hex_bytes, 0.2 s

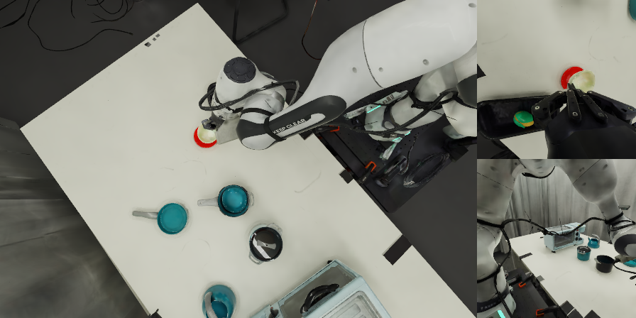R -76 775 223, -22 97 -10, -90 -24 -35, 3. Camera 869, 0 99 14, 100 0 0

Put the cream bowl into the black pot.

A5D8427618AC8047AFFFF
